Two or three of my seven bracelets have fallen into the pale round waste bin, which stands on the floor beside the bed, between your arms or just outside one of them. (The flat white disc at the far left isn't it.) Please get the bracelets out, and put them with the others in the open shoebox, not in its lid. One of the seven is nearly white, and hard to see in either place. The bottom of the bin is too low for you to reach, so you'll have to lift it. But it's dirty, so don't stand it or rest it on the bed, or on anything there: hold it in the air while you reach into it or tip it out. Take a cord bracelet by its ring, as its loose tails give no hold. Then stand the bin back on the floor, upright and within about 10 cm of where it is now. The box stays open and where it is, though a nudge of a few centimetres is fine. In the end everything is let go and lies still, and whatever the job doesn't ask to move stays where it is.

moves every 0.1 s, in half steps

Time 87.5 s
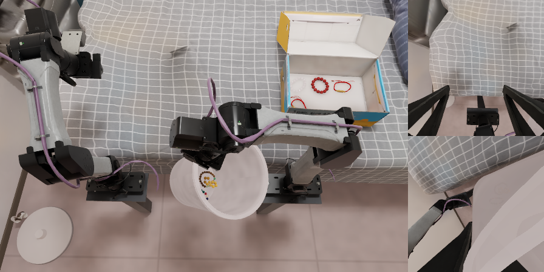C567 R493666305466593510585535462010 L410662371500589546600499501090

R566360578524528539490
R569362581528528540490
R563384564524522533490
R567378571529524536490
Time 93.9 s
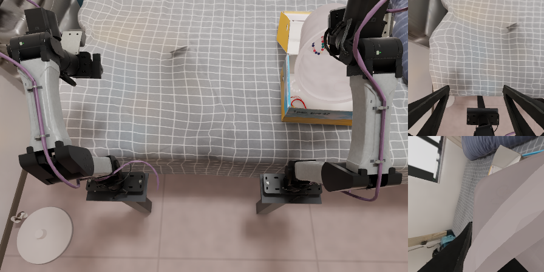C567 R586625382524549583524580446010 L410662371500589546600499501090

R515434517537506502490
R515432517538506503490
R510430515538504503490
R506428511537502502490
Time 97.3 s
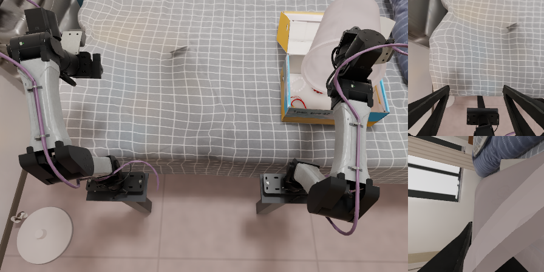C567 R605640389537515592509598481010 L410662371500589546600499501090

R492436473583488493490
R488426466583490490490
R485420461577490488490
R483422454575490488490
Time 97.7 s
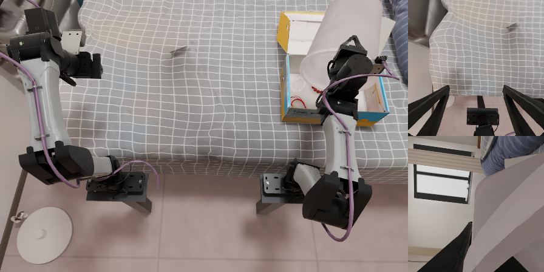C567 R607646388538496592509600500010 L410662371500589546600499501090

R480424451569488488490
R478430447565488487490
R476432447559488487490
R473436447556488487490
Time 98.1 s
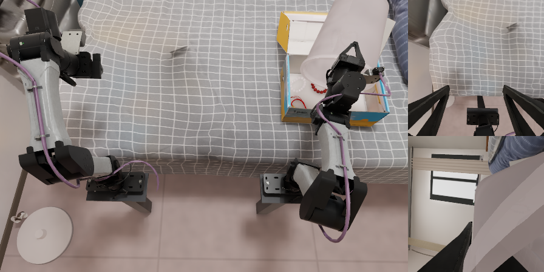C567 R608648385539483591511598514010 L410662371500589546600499501090

R470438447553486487490
R470440447553486487490
R469442446551486487490
R469442446549486486490
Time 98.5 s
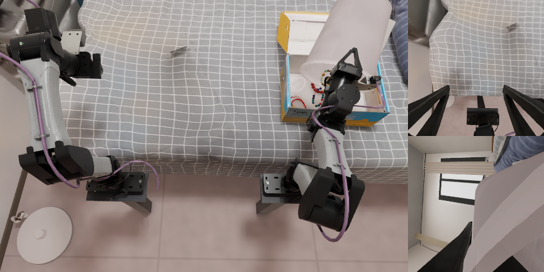C567 R608650381539473588512596524010 L410662371500589546600499501090

R467444447546486486490
R467448447543486486490
R466456449542486487490
R466462449539486487490
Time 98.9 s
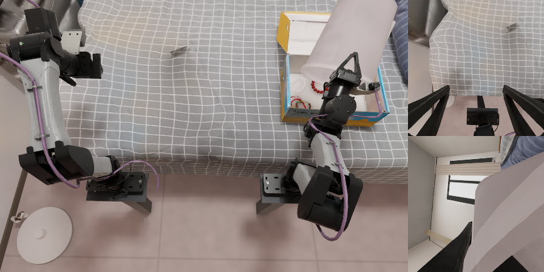C567 R607650377538464585514593533010 L410662371500589546600499501090

R466466452536486487490
R467470453534486488490
R467472456531486488490
R469476457529486489490
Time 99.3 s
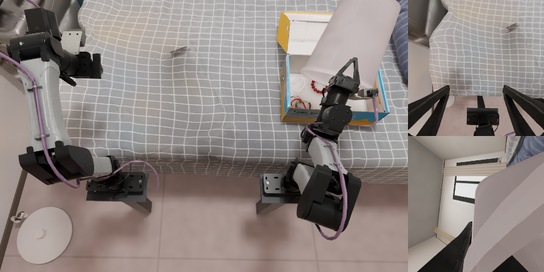C567 R606650373537456582516590541010 L410662371500589546600499501090

R469476466525486491490
R471476473522486491490
R472474477518486492490
R472476480517486491490
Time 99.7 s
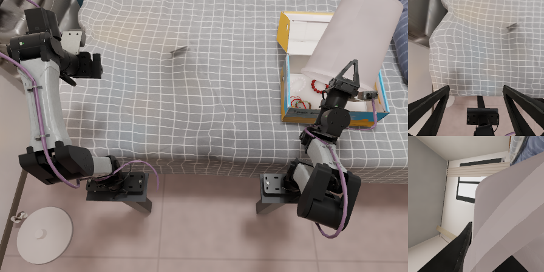C567 R606650371537453580517588544010 L410662371500589546600499501090

R474480481515486492490
R474480481514486491490
R475478482514488491490
R478474482515490492490
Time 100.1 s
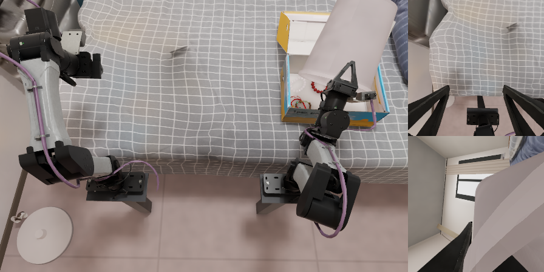C567 R604651371533454582515589544010 L410662371500589546600499501090

R484462488514494494490
R493454493513500495490
R500446503508502497490
R506440514503504497490
